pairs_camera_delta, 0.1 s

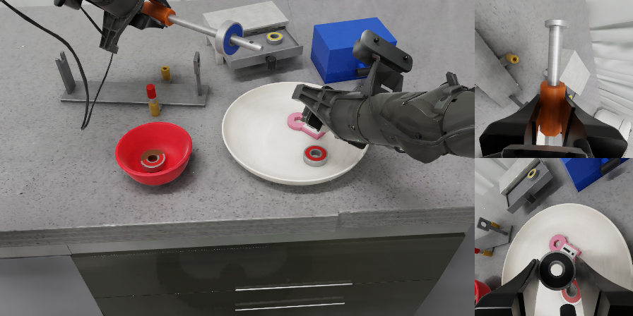R 122 -59 622, -29 -11 95, 87 37 31, 42. L -121 -221 677, 43 7 90, 39 -92 -12, 24. Camera 480, -2 -69 -72

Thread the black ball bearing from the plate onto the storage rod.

R: position x=+9 y=-26 z=-15 rotation rx=+5.7 ry=-3.7 rz=+12.9 grip=-42 | L: grip=-24
